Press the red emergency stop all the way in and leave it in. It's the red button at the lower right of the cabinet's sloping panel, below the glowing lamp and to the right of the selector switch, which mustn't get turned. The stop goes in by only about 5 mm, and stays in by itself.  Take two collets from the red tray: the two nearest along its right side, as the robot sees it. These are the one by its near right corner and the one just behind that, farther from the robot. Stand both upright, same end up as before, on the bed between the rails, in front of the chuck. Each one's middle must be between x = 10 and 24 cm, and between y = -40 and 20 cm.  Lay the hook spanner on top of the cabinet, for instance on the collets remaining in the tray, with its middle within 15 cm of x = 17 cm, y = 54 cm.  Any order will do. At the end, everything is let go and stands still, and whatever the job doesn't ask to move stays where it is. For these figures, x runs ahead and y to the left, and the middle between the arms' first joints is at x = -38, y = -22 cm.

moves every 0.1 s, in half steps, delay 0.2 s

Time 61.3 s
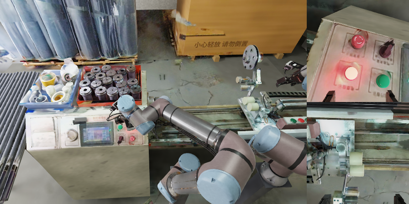C546 R701680462498588547400501495087 L463714415491592539404503471059

L512532467499498486460
L512532467499498486460
L512532467499498484465
L512534465497498484479
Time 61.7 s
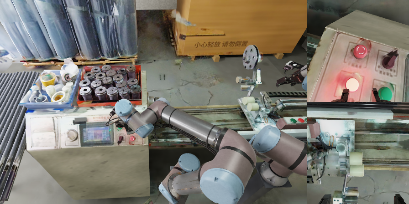C546 R701680462498588547400501495087 L465718411496592538405509470020

L512534465497498484492
L512534465497498484493
L512534465499496484500
L512532467499496486500
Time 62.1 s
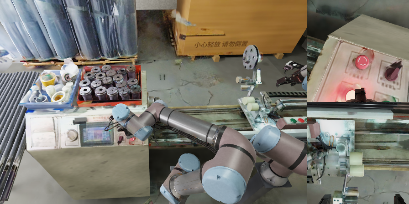C546 R701680462498588547400501495087 L466722407502593537406514469000

L512532465499496486500
L512532465499498486500
L512532465499498484500
L512534465499498484500
